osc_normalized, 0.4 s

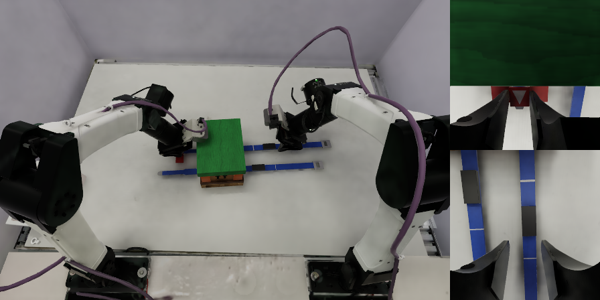R 368 -158 55, -4 63 -77, 100 9 2, 39. L 346 156 36, 6 -45 -89, -100 -8 -2, 23. Camera 9 3 706, 45 1 -89, 2 -100 -1

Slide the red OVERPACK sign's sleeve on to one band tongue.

[-0.019, 0.068, -0.105, -0.005, 0.004, 0.040, 0.17, 0.000, 0.000, 0.000, 0.000, 0.000, 0.000, 0.75]
